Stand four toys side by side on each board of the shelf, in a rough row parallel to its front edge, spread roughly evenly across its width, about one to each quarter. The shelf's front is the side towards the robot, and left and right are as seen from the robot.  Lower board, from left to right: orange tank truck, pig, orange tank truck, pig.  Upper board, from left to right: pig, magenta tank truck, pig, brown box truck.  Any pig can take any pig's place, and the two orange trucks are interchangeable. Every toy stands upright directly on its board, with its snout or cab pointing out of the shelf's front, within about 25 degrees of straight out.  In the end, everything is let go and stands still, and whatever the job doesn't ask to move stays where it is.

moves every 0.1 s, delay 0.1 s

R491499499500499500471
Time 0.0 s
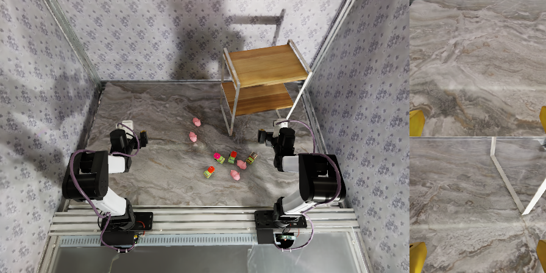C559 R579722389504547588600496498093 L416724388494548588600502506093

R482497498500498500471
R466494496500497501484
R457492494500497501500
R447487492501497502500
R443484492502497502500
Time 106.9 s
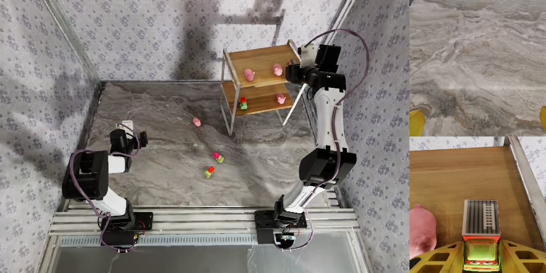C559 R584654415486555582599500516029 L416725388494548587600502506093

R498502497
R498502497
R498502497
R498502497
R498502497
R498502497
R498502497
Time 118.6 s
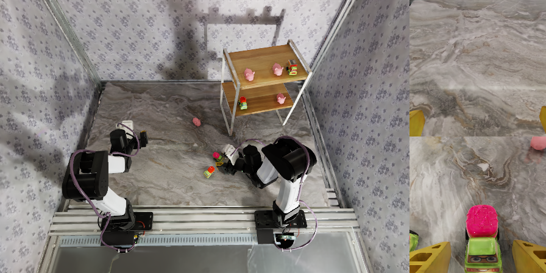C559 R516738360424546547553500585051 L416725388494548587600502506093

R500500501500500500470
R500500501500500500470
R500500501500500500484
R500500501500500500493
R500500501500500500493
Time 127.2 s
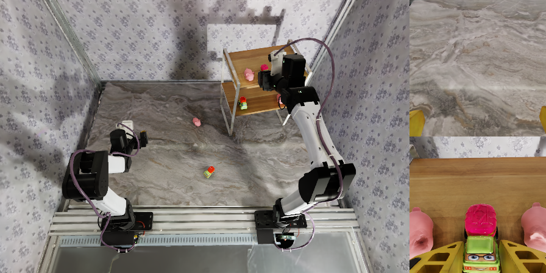C559 R557654409481547586598500521029 L416725388494548587600502506093

R495503500501497500490
R496503500501497500490
R496502500501497500504
R496502499
R496502498
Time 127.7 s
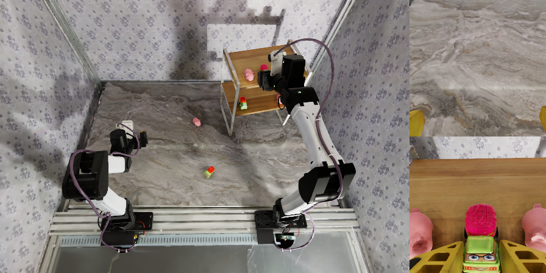C559 R557654409481546587598500522029 L416725388494548587600502506093

R496502499500497500490
R496502498
R496502498500497500504
R496502498
R496502498
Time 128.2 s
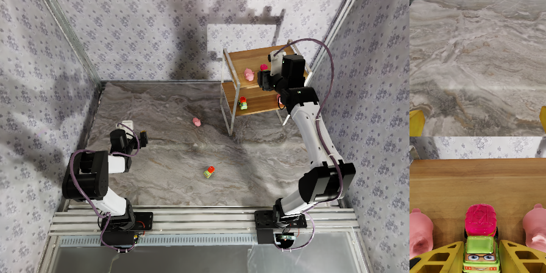C559 R557654409481546587598500522029 L416725388494548587600502506093

R496502498
R496502498500498500490
R497502498
R498502498500498500504
R500502498
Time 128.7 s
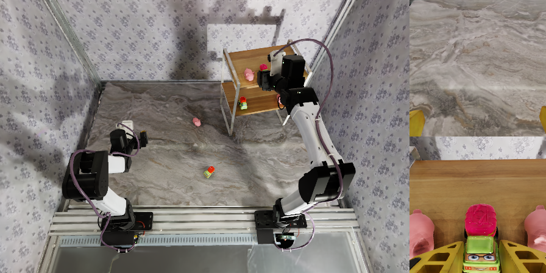C559 R556654410480545587597500523029 L416725388494548587600502506093

R499502497
R499502497499499499490
R499502497
R499502497499499499504
R500501497499499499514
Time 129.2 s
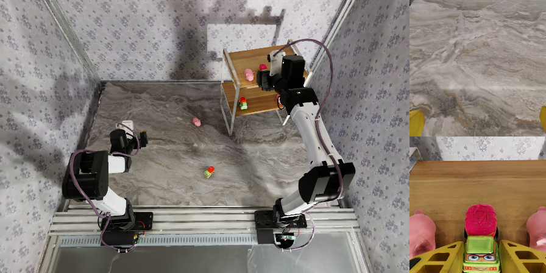C559 R556654410479545587597501523029 L416725388494548587600502506093

R501502497499500499509
R500502497499499499505
R500502497
R500501497
R500501497
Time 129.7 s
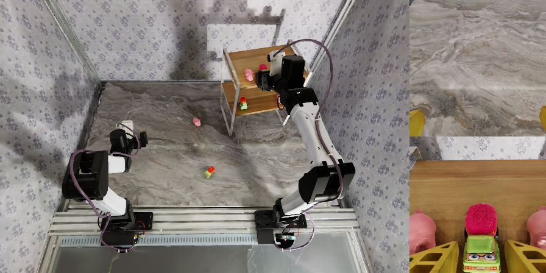C559 R556654410479545587597501523038 L416725388494548587600502506093

R500501497
R501493491
R502486486
R505477473
R508466461
R509468455
R509475454502498499500
R497500461500497499500
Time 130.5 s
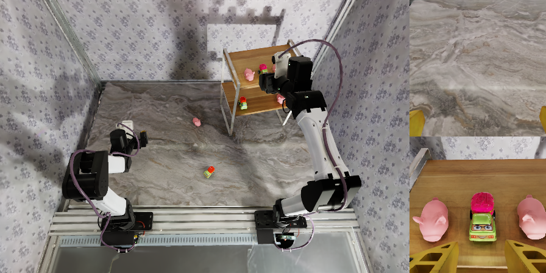C559 R557647400478544587597501524038 L416725388494548587600502506093

R487527470496495499500
R473551479494493499500
R462554486497492499500
R457550488501492500500
R459541489505493501500
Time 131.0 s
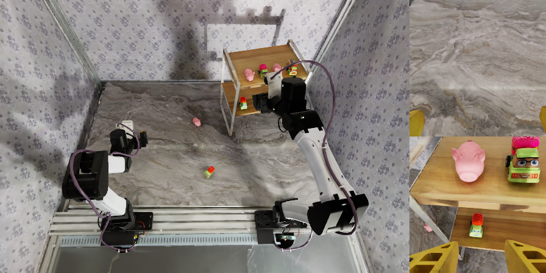C559 R549663387470551581594501534038 L416725388494548587600502506093

R463535490507495502500
R464534490508496503500
R464533491508496503500
R465533491508496504500
R465530500509496505500
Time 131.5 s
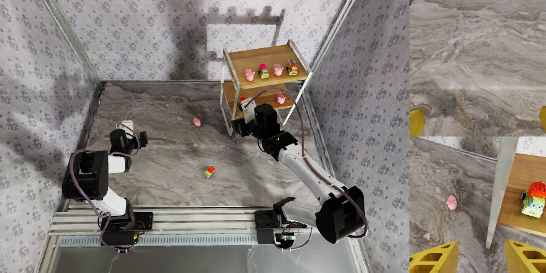C559 R531686378458552575587500549038 L416725388494548587600502506093

R465531509509497505500
R461535523508496505500
R459539531508496506500
R458536539509495506500
R457532541510494507500
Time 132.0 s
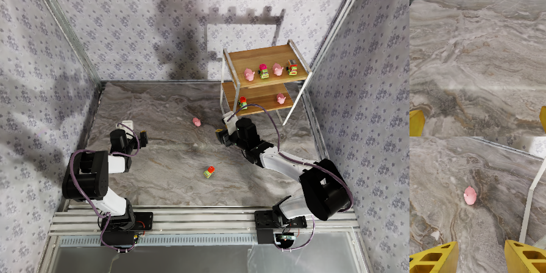C559 R517707381451550571582500557038 L416725388494548587600502506093

R456525544510493508500
R453516548512491509500
R455503548513492509500
R461500543512493507500
R471498532509495505500
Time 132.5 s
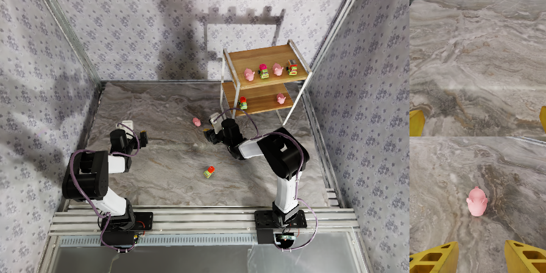C559 R503725396444545569578502562038 L416725388494548587600502506093

R478499524507496504500
R486498515505498502500
R491498510503498501500
R494497508503499501500
R494497507
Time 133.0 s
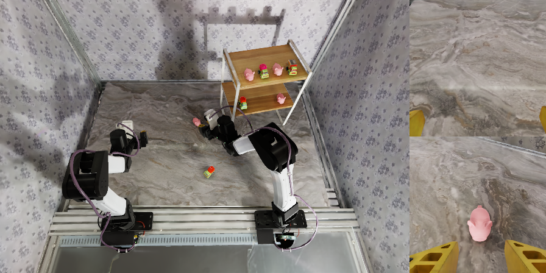C559 R498726401440540569576501565038 L416725388494548587600502506093

R494498507
R494499507
R495500507
R495500507
R495500507
R495500506
R495501506
R495500506
R495500507
R495501506
R495501507
R495501507
R495501506
R495501506
R495500507
R495500507
R495500506
R495500506
R495501506
R495500507
R495500507
R491504511501499500526
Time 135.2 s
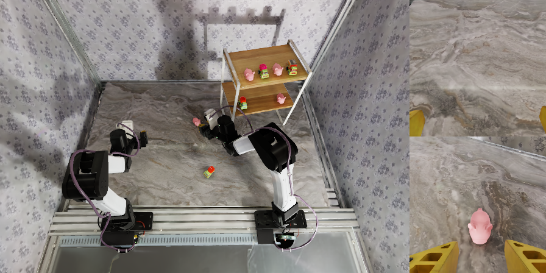C559 R498725402440539570576501565038 L416725388494548587600502506093

R487507516501498500526
R482514521501498500514
R482518520
R485518516
R487516513
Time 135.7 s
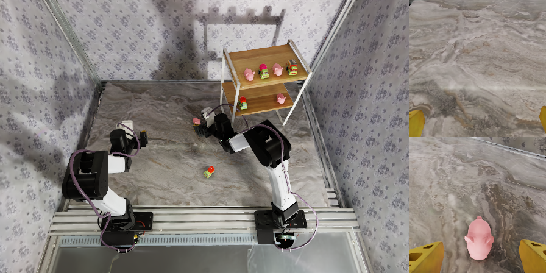C559 R494729407439539569576502565063 L416725388494548587600502506093

R488513511
R488512510
R489511508
R490510508
R490509507
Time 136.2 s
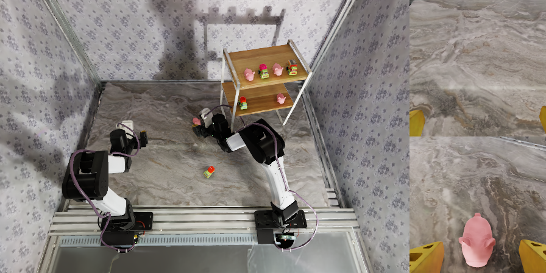C559 R493734409440540569576502565063 L416725388494548587600502506093

R490509507502498500500
R490510506
R491507505
R492505504
R492502504
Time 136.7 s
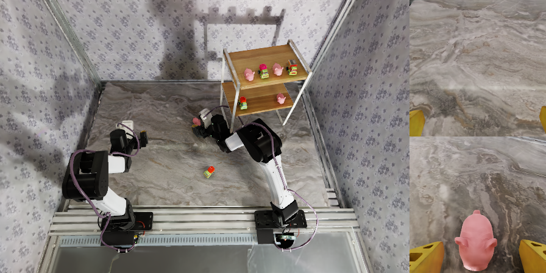C559 R492737410439540569576502565063 L416725388494548587600502506093

R492502504
R492503504
R492503504
R492503504
R492503503
R493504503
R494503502
R495502502
R495502502
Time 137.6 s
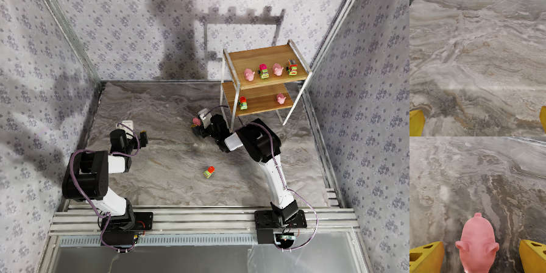C559 R491737411439539569575501566063 L416725388494548587600502506093

R495502502
R495502502
R495502502
R495502502
R496502501
R498501500
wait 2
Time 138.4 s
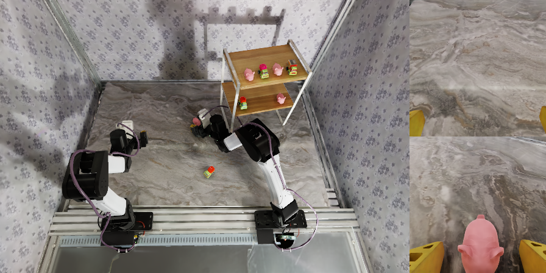C559 R490738411438539569575501567063 L416725388494548587600502506093

hold
R500500500500500500460
R500500500500500500460
R500500500500500500472
R500500500500500500492
R500500500500500500495
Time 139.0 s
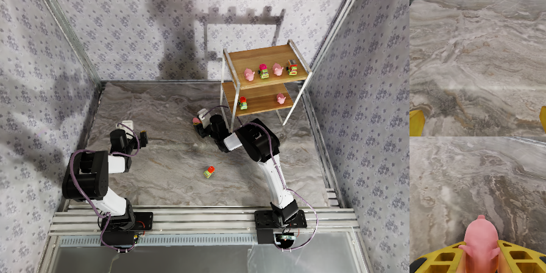C559 R490738411438539569574501567022 L416725388494548587600502506093

R500500500500500500495
R500500500500500500495
R502491498500500500505
R503482496
R511470487500502500500
R519457478
R526453469500505500500
R529457468500507500500
R531469466499509499500
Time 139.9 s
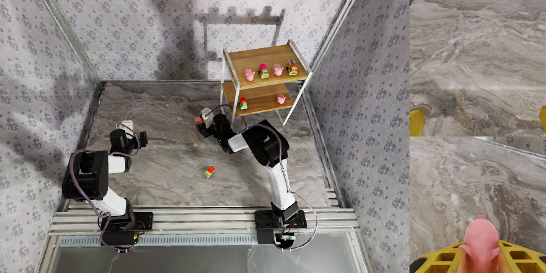C559 R493727405438537569574500567021 L416725388494548587600502506093

R527485474497509498500
R531489475496510499500
R534488474496512500500
R540485467496513500500
R533485475497512500500
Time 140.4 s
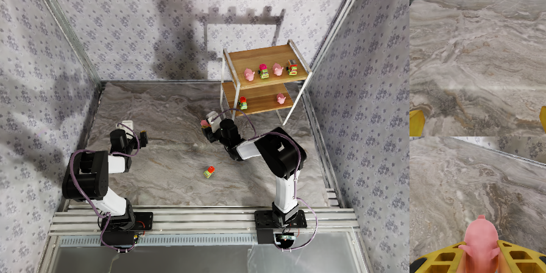C559 R502720394442537572578499563021 L416725388494548587600502506093

R534483478498512501500
R538486478497513500500
R545488472496515500500
R538490478496513500500
R540489482497513500500
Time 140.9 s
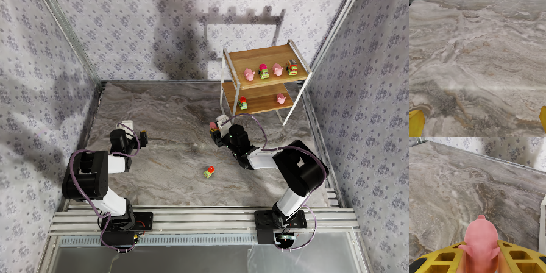C559 R511711385448535578583499556021 L416725388494548587600502506093

R544492483496514500500
R551492480496515499500
R544494485496514500500
R554489489497516500500
R564487490496518500500
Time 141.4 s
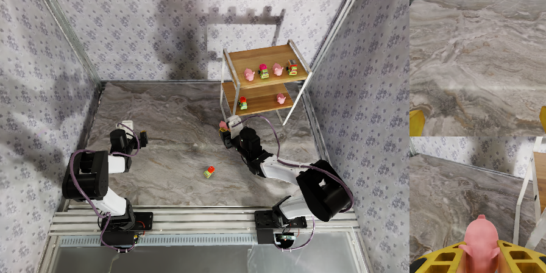C559 R521701380454531583587499548021 L416725388494548587600502506093

R577482493497519500500
R578478498498519500500
R566489502496515499500
R550497504494509499500
R535494506496505499500
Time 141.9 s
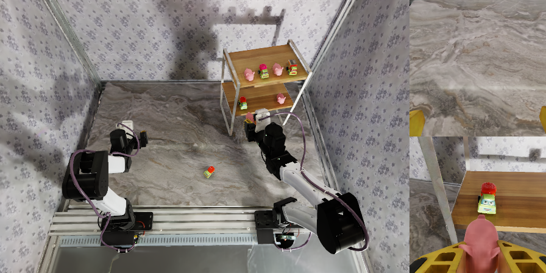C559 R548690382475527593596500526021 L416725388494548587600502506093

R524489504
R517488505500501500500
R514490506500501500500
R514492508
R513494507499502500500
